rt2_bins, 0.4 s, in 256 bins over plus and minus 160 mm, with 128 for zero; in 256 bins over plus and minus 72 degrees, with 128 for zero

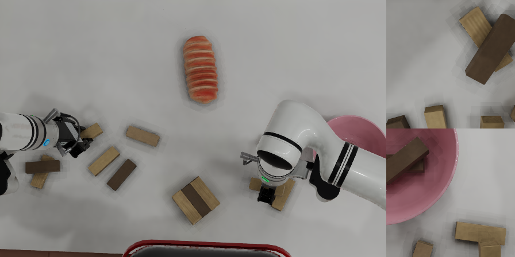R 255 -124 51, -6 -6 -100, -97 25 4, 21. L 343 243 42, 20 -28 -94, 81 59 0, 21. Camera 104 15 1061, 25 1 -97, 4 -100 0

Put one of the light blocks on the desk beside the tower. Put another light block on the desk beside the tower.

0 133 148 127 142 125 180 255 128 128 128 128 128 128 255
